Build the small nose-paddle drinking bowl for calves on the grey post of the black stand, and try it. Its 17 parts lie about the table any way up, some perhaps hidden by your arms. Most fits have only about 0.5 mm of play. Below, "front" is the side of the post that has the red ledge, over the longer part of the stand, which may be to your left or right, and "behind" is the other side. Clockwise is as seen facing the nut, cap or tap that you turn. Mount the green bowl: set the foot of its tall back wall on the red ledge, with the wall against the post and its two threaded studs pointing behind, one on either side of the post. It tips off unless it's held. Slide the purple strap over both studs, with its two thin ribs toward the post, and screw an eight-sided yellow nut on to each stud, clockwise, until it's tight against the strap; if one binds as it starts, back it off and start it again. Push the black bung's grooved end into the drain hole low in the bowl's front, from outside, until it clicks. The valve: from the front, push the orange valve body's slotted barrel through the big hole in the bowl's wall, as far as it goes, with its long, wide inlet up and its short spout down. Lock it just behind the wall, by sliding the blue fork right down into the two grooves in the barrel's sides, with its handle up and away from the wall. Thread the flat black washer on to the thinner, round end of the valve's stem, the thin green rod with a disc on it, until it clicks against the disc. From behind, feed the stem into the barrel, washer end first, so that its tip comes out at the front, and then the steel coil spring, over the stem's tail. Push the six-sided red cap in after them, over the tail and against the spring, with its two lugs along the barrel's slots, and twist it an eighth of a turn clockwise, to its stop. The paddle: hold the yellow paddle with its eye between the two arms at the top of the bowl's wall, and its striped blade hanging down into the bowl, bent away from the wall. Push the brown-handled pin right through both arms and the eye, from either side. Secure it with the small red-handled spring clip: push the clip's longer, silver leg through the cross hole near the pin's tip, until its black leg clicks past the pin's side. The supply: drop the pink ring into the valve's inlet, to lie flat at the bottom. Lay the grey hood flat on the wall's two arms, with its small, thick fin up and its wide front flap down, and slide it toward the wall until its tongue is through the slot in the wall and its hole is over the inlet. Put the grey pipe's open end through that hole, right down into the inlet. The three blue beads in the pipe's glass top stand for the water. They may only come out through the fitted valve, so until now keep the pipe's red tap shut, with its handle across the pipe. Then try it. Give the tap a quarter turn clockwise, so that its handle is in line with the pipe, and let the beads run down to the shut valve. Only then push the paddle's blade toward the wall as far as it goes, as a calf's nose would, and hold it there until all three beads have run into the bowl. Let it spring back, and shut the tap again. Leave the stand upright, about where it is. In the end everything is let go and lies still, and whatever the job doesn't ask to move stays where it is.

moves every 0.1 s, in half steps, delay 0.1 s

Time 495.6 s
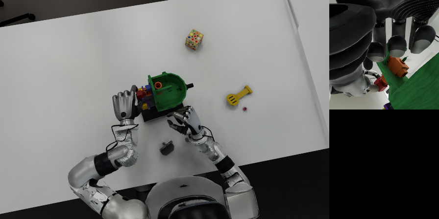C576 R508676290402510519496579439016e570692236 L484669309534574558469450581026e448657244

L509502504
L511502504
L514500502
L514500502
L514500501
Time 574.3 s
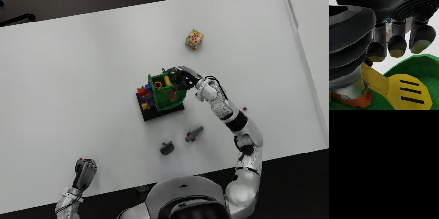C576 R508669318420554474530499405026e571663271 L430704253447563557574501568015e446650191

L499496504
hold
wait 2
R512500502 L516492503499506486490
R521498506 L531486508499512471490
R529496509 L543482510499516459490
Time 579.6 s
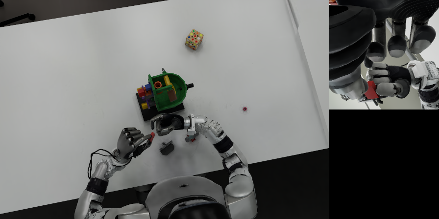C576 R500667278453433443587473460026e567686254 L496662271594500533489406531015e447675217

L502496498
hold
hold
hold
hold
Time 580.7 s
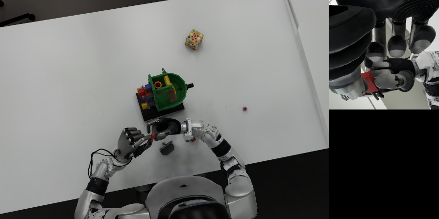C576 R497663274455429446588474461026e565688252 L496661271595499532489406531015e447675217

R495490495500500500491
R498496498500500500491
hold
hold
hold
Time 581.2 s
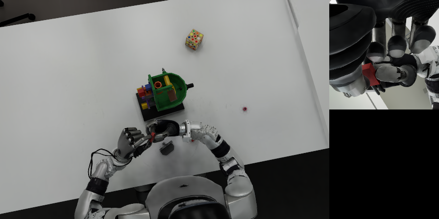C576 R496662273455428446588474461016e564688252 L496661271595499532489406531015e447675217

hold
R500500502500502500485
R500500502500502500485
R500498502500500500495
R500500502500500500495
R500500502500500500495
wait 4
L500500498500500500515
L500500500500500500515
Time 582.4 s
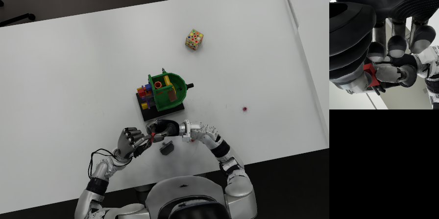C576 R496662273455428446588474461008e564688252 L496661271595499532489406531015e448675217

L500500498500500500510
hold
hold
hold
hold
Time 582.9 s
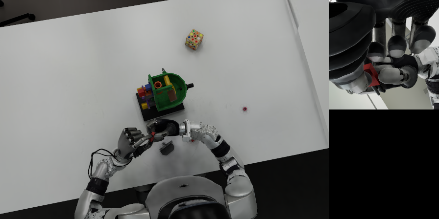C576 R496662273455428446588474461008e564688252 L496661271595499532488406531022e447675217

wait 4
L489500504
L481498507
L476498508
L482496507
L485496505
L483496505
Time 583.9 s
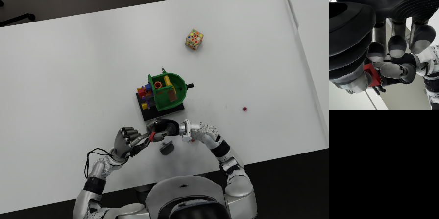C576 R496662273455428446588474461008e564688252 L493661271595500532489406531022e447674217

L481496507
L480494509
L482494507
L487494506
L491496503
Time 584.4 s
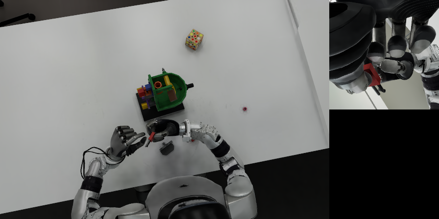C576 R496662273455428446588474461008e564688252 L490661272595500532489406531022e446673218

L495496503
L495496503
L497496504
L497496504
L498496502
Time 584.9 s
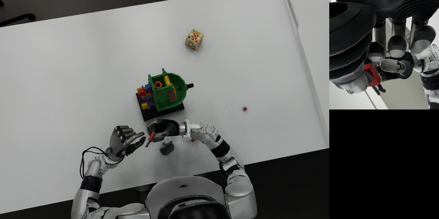C576 R496662273455428446588474461008e564688252 L490661272595499532489406531022e446672218

hold
hold
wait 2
R507484495512504490495
R514468492522508480495
R520454491529508473495
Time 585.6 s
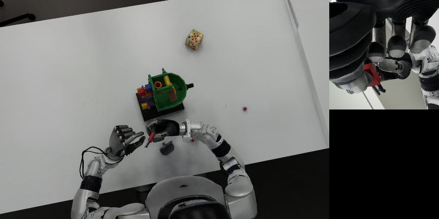C576 R496661273452433444587472459008e565687253 L489661273595499532488406531022e446672218

R519452493529508473495
R518458499529508473495
R518460503529508475495
R517464509529510473495
R516466513527510472495
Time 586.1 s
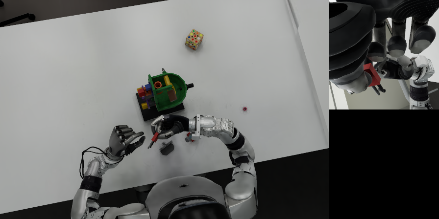C576 R500652272436461433577466446008e571678262 L489661273595499532489406531022e446672218

R516470521527510472495
R516472525527512472495
R514474535527512472495
R513474539525512472495
R512478545525514472495
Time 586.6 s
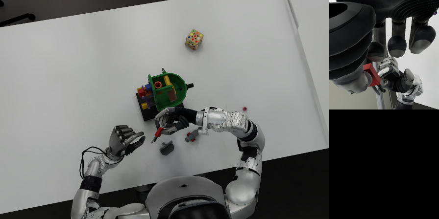C576 R502645275428494431566465433008e574663270 L489661273595499532489406531022e446672218

R511484551527516472495
R512486559527516472495
R511488563529516473495
R510490569530516471495
R509490573530516471495
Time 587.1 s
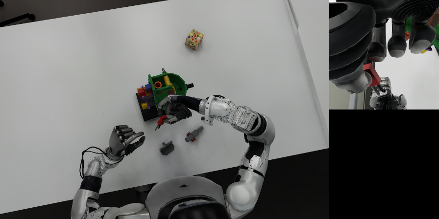C576 R504642283427526437555468423008e574647274 L489661273595499532489406531022e446672218

R508490579531516473495
R509494583531516473495
R509496587533516473495
R510494591533518473495
R507496595533516473495
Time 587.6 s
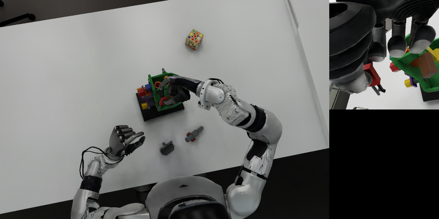C576 R504641297432555452543477413008e571636274 L489661273595499532489406531022e446672218

R507496599536516472495
R508498603535516474495
R511498597533514475495
R512496577526512482495
R513496565523512486495
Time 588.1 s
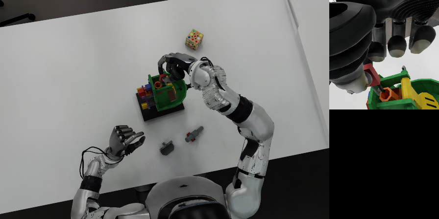C576 R504643315443577470534489407008e562631275 L489661273595499532489406531022e446672218

R510496557518510489495
R509496552518508489495
R510494547516508491495
R509492538513508494495
R509488528511508498495
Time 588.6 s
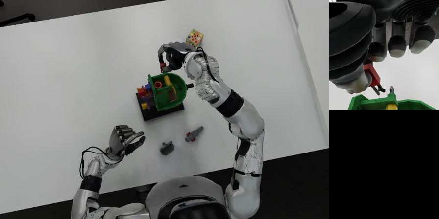C576 R504646324450585480530496405008e557631276 L489661273595499532489406531022e446672218

R511492518508506499495
R510496514506504501495
R506502511506504501495
R508504512504504501495
R506504509504504501495
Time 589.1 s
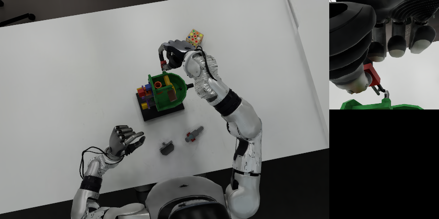C576 R504648326451586482529497404008e556631276 L489661273595499532489406531023e446672218

R510498510504506501495
R508492510506506501495
R510488510506506501495
R510488510504504501495
R510488512504504503495
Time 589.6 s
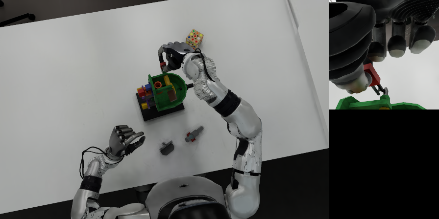C576 R504649326452586483529497404008e556632276 L489661273595499532489406531023e446672218

R508488512504504503495
R507490507
R503492505
R502494502
hold
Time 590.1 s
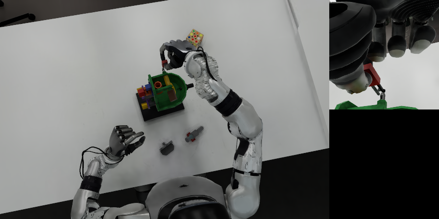C576 R505648327451586485528499404008e557632276 L489661273595499532489406531023e446672218

hold
hold
L508498510503494515500
L518496522507488530500
L523494529511484541500
L527492529513482543500
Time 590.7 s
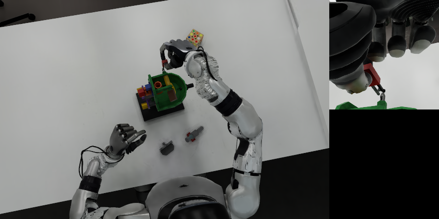C576 R505648327451586485528499404008e557632276 L491661275593508536497404529023e445671218

L525492529513480543506
L525492531513480543506
L525492531513480543505
L525492531513480543500
L525492531513480543500
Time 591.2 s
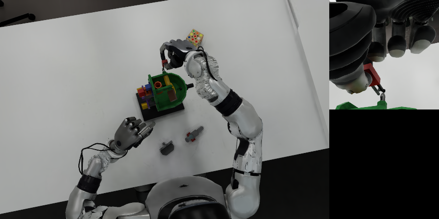C576 R505648327451586485528499404008e557632276 L497659280581533548525406523026e444668220

L525492531513480543500
L523492531512480545505
L523494531512480545505
L523496531511480543500
L523496533511480543500
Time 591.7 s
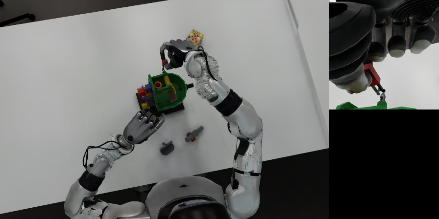C576 R505648327451586485528499404008e557632276 L503658287560552561552417521029e443666226

L525496531511480543500
L525496531513480543500
L515498521509486528500
L511498520508488524500
L511498520506488523500
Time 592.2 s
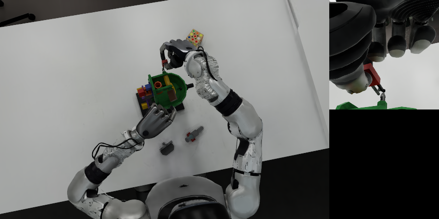C576 R505648327451586485528499404008e557632276 L508658292535562570571433523029e445664234

L515494521510488526500
L510498514507492518500
L508496514505492515500
L508494514505492515500
L511492516509492518500
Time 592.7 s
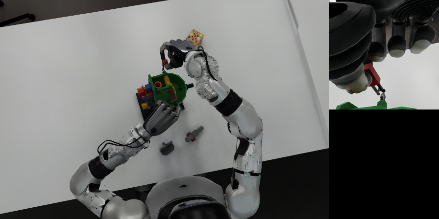C576 R505648327451586485528499404008e557632276 L511658295522564574579444526029e447663240

L509494518509490518500
L507494518507490516500
L504496513504494509500
L501496508503496505500
L499496506
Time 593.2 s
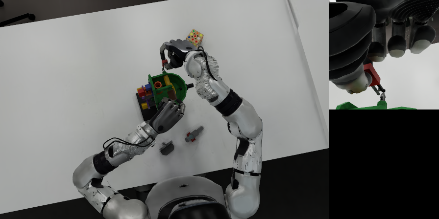C576 R505648327451586485528499404008e557632276 L512658297512564576583451528029e449661244

L501494504
L501492504
L501492504
L499494504
hold
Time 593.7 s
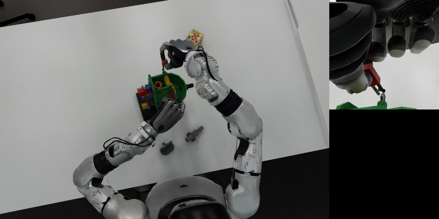C576 R505648327451586485528499404008e557632276 L512657298511563577583452528029e449661244

hold
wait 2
L502506511
L503512517
L505516519
L503516517
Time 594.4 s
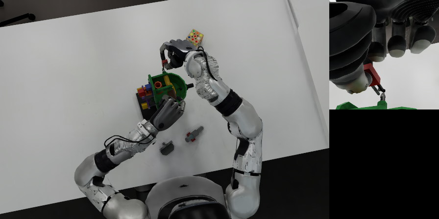C576 R505648327451586485528499404008e557632276 L512658300511563577583451528029e450662245

L501512514
L502512513
L502510513
L504510513
L503508509
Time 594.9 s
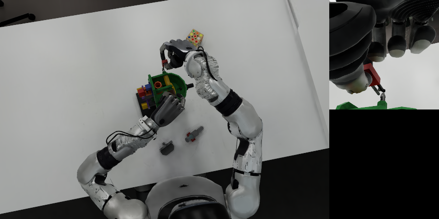C576 R505648327451586485528499404008e557632276 L513661303510563577583452528029e452663246

L501504504502502500477
L502502500502502500477
L502502498500502500490
L500500498500500500491
L502500498500500500491
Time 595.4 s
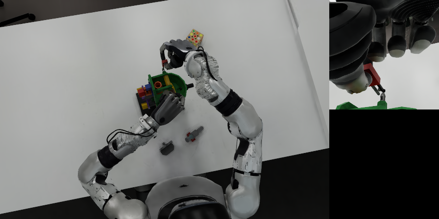C576 R505648327451586485528499404008e557632276 L513661304510562578583452528021e452663247

hold
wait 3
L500500500496500513490
L500500502491500527490
L500498502487500536490
L500498502485500536490
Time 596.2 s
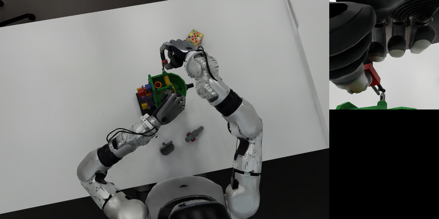C576 R505648327451586485528499404008e557632276 L513662304503565576588462529021e452660249

L500500502485500536490
L500500502485500536490
L500500502485500536490
L500500502485498536490
L500500502490498523490
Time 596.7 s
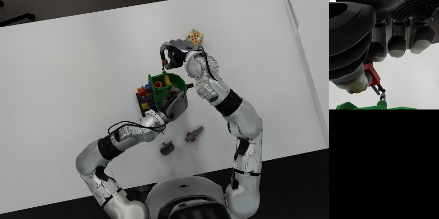C576 R505648327451586485528499404008e557632276 L513662304482570569595493531021e455650254

L500500502495500507490
hold
hold
hold
R500504500
